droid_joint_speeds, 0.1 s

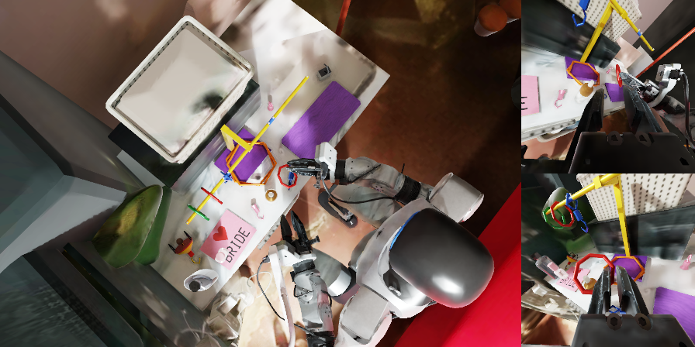R joints 7 -2 13 -22 15 22 15, 286 -33 135, 83 53 -20, 46 -84 -31, 7. L joints 21 56 -29 -41 -63 -8 6, 213 71 158, 80 -56 -22, -35 -72 59, 24. Camera 246 141 1170, 8 -11 -99, -78 -63 0

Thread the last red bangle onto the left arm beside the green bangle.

[0.06, 0.02, 0.13, 0.25, -0.02, -0.49, 0.21, 1.00, -0.10, 0.16, -0.15, 0.03, -0.31, 0.02, -0.18, 0.71]
